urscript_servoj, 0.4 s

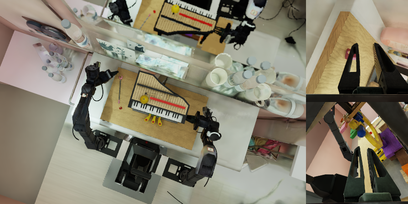R joints 5 118 -66 -88 88 80, 373 -124 241, -7 100 0, 71 5 -70, 8. L joints 14 115 -90 22 -35 -46, 482 351 122, 65 -44 -62, 41 -48 78, 19. Camera 329 46 1296, 6 2 -100, 36 -93 0
servoj([0.0862, 2.0588, -1.1483, -1.5444, 1.5275, 1.3878]) # right
rq_move(234) # right
servoj([0.2380, 2.0022, -1.5659, 0.3870, -0.6131, -0.7955]) # left
rq_move(207) # left

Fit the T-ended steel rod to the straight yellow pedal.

servoj([0.0868, 2.0586, -1.1483, -1.5436, 1.5275, 1.3875]) # right
rq_move(236) # right
servoj([0.2675, 2.0381, -1.6441, 0.5150, -0.5374, -1.0312]) # left
rq_move(210) # left
